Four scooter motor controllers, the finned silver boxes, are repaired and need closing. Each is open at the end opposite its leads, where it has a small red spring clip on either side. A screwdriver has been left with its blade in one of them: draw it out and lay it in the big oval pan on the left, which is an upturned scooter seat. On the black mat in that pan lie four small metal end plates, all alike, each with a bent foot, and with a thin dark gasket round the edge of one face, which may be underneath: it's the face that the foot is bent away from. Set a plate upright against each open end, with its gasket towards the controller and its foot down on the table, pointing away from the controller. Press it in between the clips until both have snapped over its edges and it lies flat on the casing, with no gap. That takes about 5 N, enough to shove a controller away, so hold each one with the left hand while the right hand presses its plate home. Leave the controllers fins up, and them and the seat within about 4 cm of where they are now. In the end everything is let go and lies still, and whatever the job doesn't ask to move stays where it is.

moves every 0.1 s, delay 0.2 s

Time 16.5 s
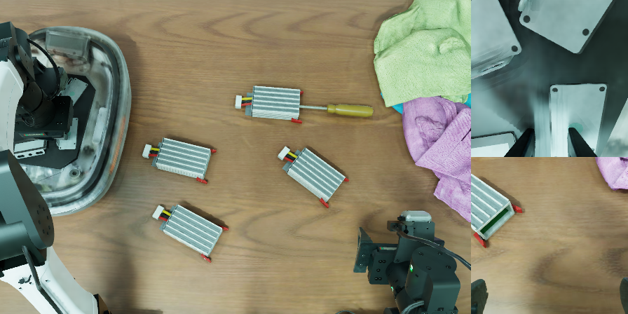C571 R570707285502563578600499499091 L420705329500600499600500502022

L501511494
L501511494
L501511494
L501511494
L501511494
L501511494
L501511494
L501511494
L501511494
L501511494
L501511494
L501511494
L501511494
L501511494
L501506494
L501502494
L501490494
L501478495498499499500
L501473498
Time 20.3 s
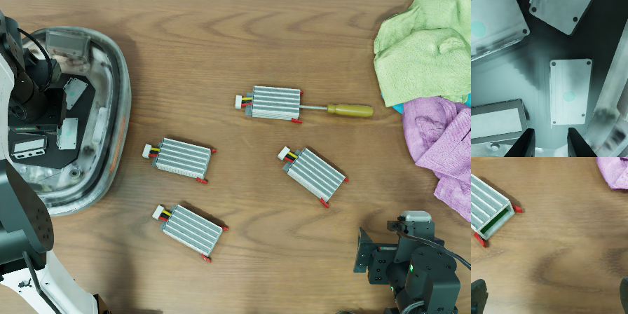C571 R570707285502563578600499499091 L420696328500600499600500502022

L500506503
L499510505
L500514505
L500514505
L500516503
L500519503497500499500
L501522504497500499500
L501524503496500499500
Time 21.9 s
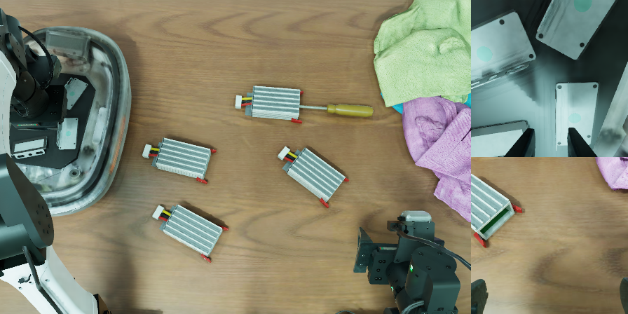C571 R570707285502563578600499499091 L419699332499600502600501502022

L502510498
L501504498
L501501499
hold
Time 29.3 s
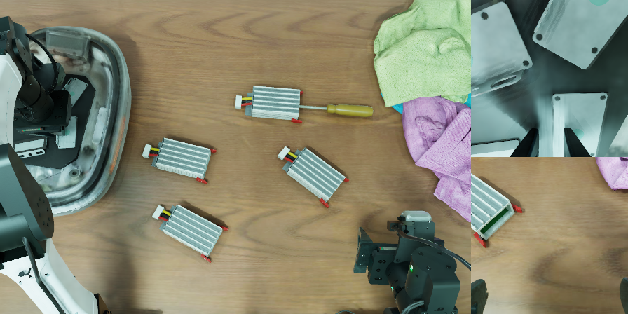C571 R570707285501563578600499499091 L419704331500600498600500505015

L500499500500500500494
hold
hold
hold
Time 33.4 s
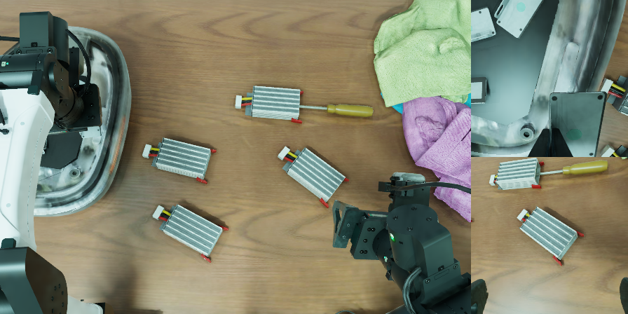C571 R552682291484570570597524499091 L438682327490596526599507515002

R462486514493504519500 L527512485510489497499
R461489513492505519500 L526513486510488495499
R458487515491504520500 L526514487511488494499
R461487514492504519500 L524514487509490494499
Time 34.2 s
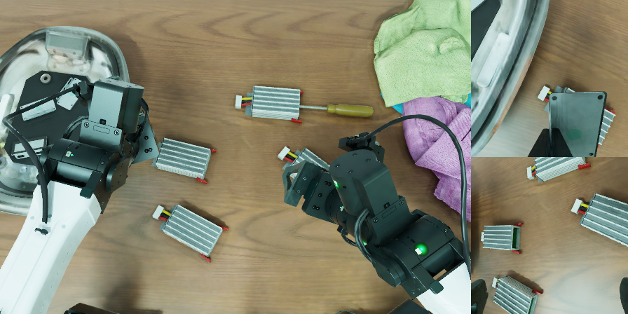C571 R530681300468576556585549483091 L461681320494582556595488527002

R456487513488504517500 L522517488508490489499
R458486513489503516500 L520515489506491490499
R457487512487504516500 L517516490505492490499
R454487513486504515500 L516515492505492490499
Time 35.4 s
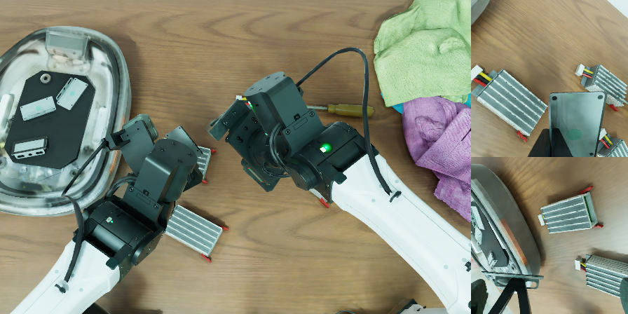C571 R497679314448579531562561450091 L479683314508567574583455532002

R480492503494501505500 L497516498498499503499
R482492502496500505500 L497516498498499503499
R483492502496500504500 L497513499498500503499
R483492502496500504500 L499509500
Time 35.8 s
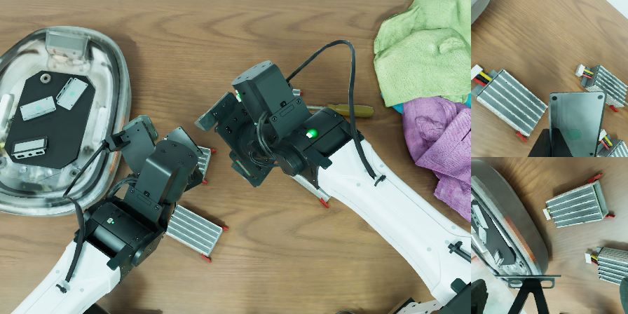C571 R493679315446580526559559444091 L479684314507567574583455533002

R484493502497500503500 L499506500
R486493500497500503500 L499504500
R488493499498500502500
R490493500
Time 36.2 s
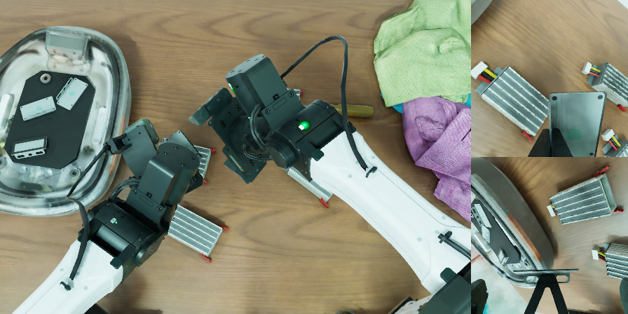C571 R490679316444579524557558442091 L478686314506568573583456534002

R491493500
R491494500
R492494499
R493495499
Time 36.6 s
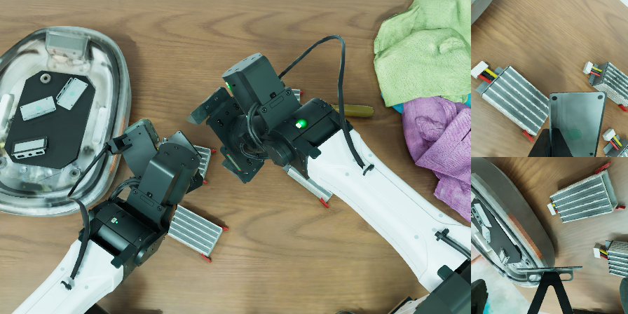C571 R489678316444580523556557440091 L478687314506568573584457534002

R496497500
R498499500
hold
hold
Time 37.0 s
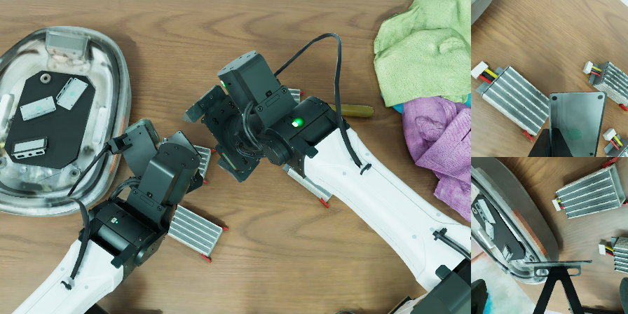C571 R488677316443579523556558441091 L478687314506568573584457533002

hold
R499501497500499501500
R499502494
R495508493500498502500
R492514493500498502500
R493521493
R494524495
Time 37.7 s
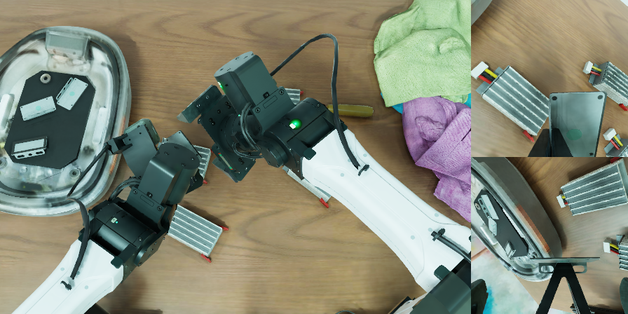C571 R485677316441577523555560442091 L478687314506568573584457533002

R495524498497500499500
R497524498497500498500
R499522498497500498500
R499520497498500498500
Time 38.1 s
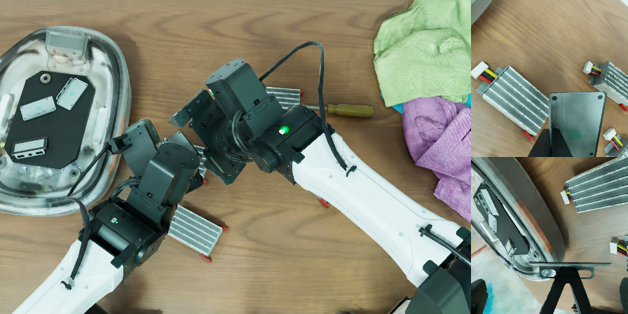C571 R482680316439576523555562443091 L478687314506568573584457533002

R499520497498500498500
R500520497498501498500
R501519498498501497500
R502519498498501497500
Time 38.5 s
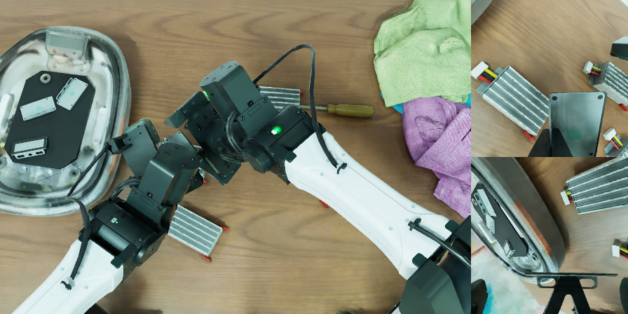C571 R480682316438575523555562443091 L478687314506568573584457533002

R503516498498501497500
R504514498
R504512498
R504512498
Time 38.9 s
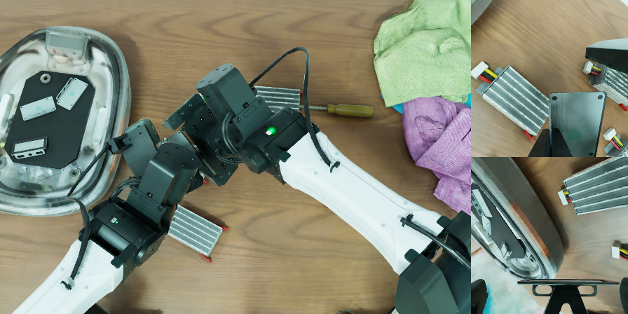C571 R479684316439576522555561443091 L478687314506568573584457533002

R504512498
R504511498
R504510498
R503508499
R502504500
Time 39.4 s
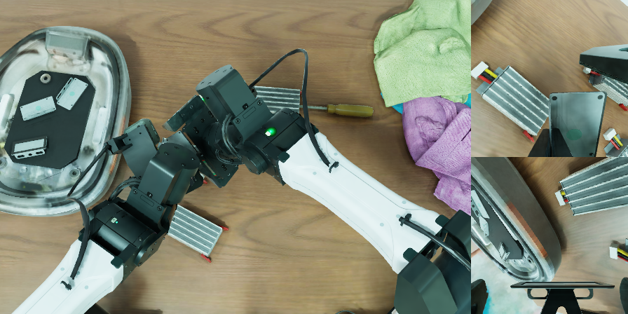C571 R479685316439577521555560442091 L478687314506568573584457533002

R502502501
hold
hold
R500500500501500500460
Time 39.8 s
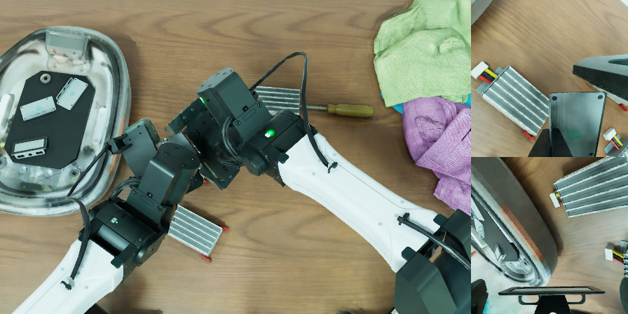C571 R480687315440577521556559442091 L478687314506568573584457533002

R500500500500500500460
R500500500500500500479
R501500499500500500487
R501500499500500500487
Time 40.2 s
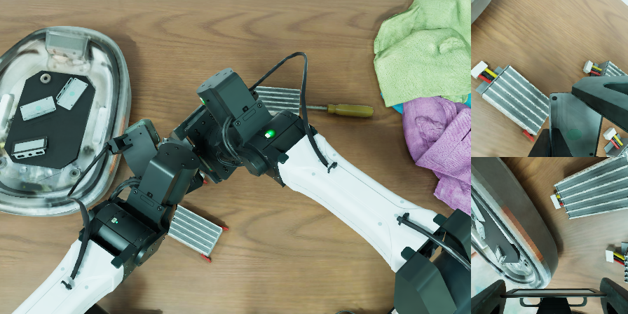C571 R480687316440577521556559442064 L478687314506568573584457533002

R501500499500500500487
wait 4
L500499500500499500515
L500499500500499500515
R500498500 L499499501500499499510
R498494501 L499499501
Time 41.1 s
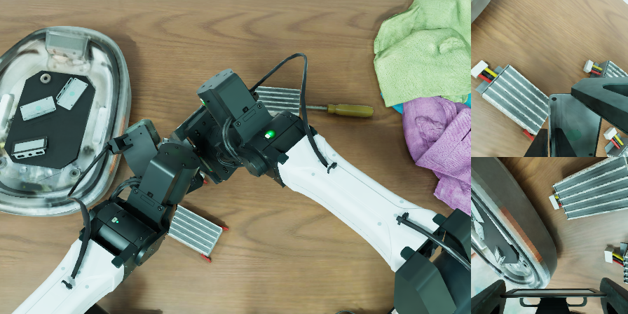C571 R480688315441578521556559441064 L478687314506568573584457533010

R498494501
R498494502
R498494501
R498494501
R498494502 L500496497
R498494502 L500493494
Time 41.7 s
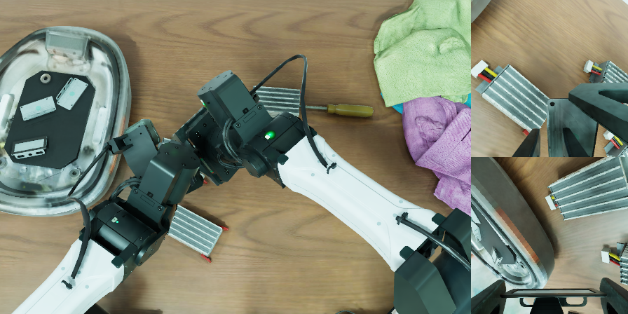C571 R480688315441578521556558441064 L478687314506568573584457533015

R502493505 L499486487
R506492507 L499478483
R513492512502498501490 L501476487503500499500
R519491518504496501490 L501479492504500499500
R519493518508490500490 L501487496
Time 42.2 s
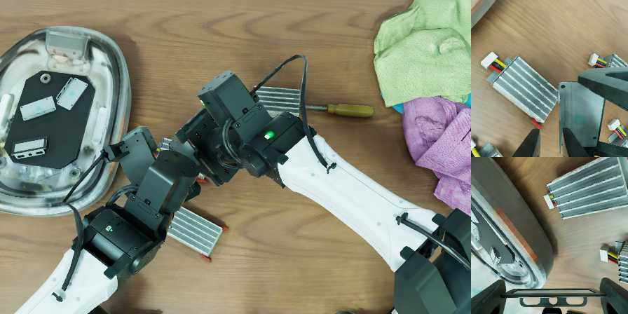C571 R481689315442579520557557441064 L477685309506570571584459534015

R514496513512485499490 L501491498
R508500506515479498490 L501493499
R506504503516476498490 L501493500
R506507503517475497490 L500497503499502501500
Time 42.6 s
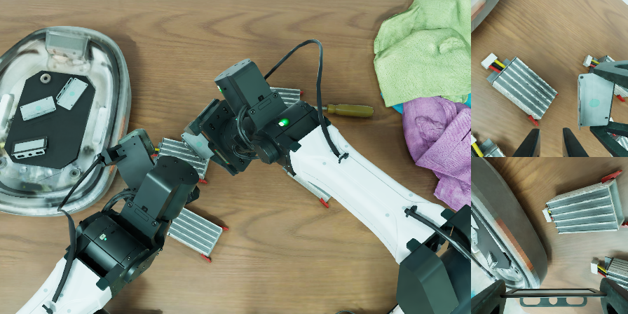C571 R486689319442579521562559449064 L477682308506569572584458534015

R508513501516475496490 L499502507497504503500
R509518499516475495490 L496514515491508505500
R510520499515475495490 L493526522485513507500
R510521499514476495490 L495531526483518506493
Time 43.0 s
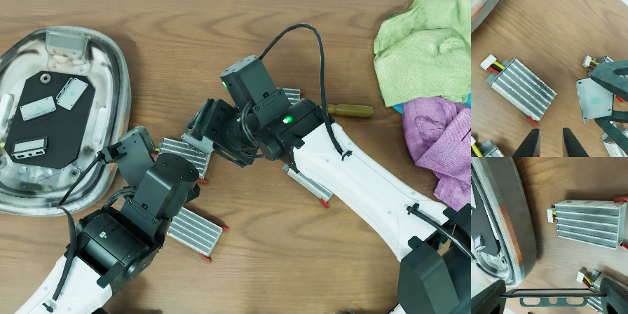C571 R486688320440577521573564475064 L477683309505570571585459534015

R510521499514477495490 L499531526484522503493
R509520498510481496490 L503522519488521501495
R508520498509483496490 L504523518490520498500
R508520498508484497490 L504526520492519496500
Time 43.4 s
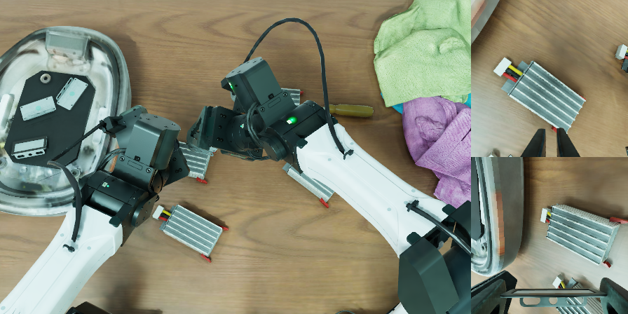C571 R488691321439576520578562502064 L472694317506583556590472533007

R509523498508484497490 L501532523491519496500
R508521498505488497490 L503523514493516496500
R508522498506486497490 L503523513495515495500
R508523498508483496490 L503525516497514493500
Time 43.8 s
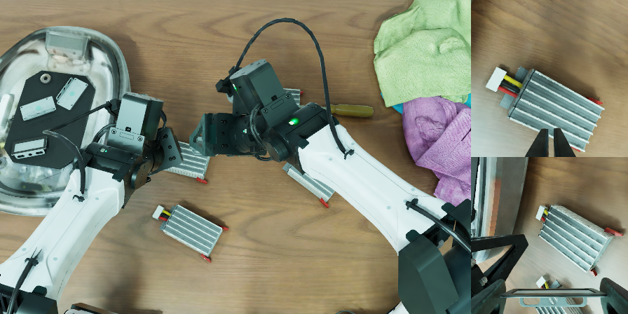C571 R489692321438576519578559521064 L470704323513589544594474524004

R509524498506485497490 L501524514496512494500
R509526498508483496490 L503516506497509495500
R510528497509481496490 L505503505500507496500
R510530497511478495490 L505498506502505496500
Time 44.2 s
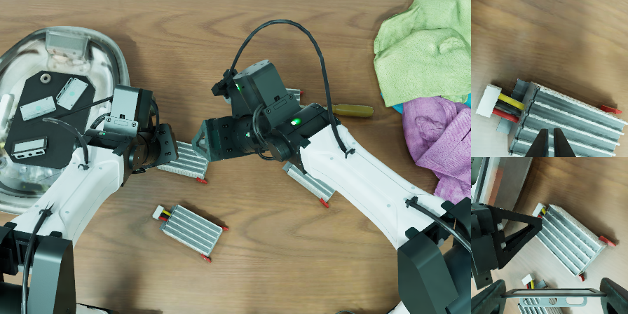C571 R490694321437575519576554537064 L469712326521590537595472516004

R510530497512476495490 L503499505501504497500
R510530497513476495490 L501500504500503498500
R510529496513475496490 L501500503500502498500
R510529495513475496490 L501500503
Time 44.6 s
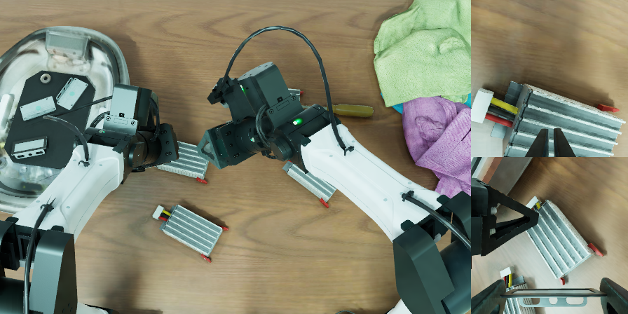C571 R491697322437576518568544559064 L471712327523590537595470513004

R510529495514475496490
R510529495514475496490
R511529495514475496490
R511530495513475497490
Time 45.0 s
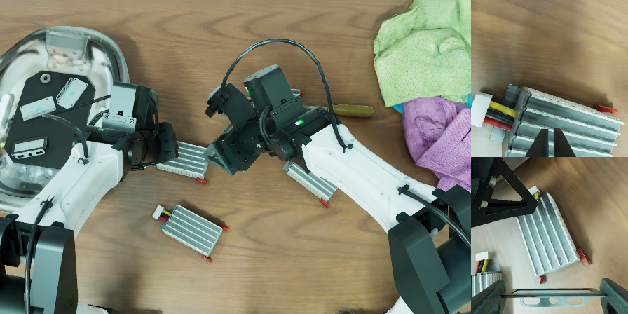C571 R493701322436575516554529579064 L471712327525590537594469512004

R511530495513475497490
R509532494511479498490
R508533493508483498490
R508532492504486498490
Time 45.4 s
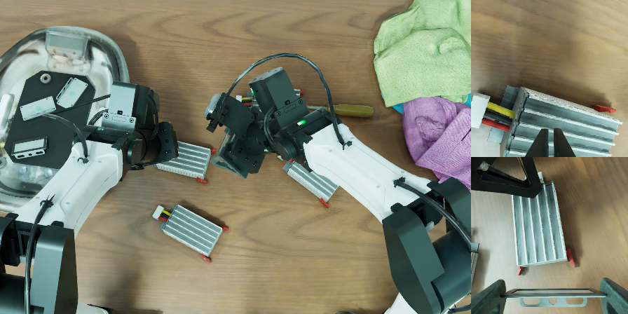C571 R494705323435575515535512593064 L471712327526590536594468511004

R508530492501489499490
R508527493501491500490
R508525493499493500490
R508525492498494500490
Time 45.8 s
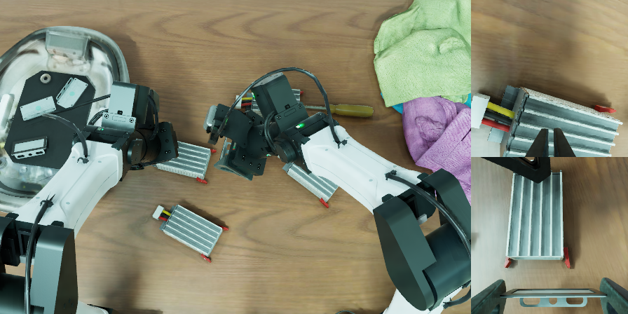C571 R495710323435575514523502597064 L471712327526589536594468511004

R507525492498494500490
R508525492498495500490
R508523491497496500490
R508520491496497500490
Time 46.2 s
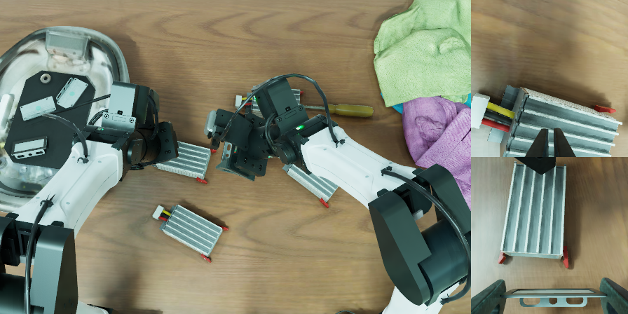C571 R495713324435574514518498598064 L471712327526589537594468511004

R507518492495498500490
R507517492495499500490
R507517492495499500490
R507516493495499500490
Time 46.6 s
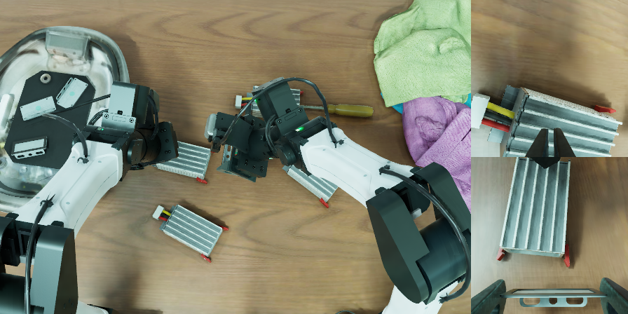C571 R495714323435575513516496599064 L471712327526589537594468511004

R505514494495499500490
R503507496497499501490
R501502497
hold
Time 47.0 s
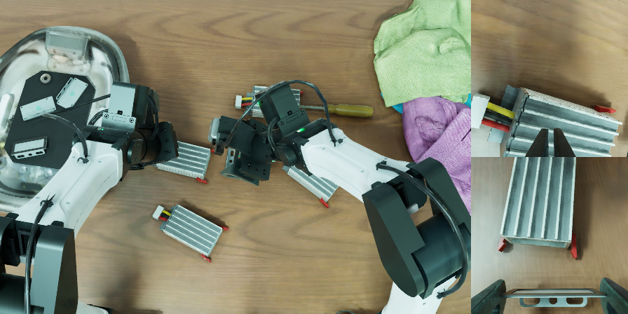C571 R497718322435575510515500599064 L471712327526589537594468511004

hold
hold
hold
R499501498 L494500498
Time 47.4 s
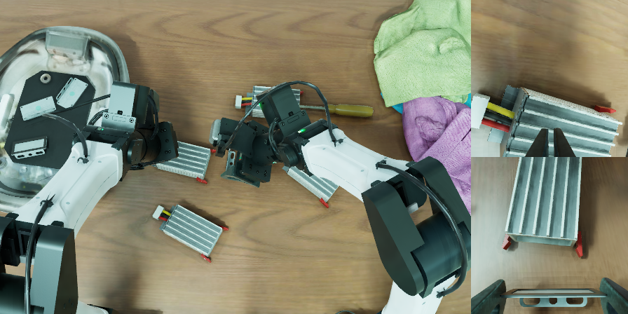C571 R497718321434575509514501599064 L471712327526589537594468511004

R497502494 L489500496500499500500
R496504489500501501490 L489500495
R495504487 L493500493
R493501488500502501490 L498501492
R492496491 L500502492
